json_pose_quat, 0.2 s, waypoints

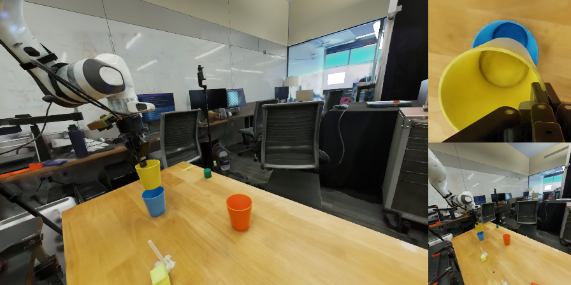R 486 190 186, 2 -12 -99, -22 97 -12, 4. Camera 361 -370 381, 61 74 -28, 75 -65 -10
{"arm": {"position": [0.486, 0.190, 0.186], "rotation": [0.005, -0.112, 0.992, -0.062], "gripper": 0.004}}

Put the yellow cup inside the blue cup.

{"arm": {"position": [0.485, 0.189, 0.179], "rotation": [0.006, -0.113, 0.992, -0.060], "gripper": 0.000}}
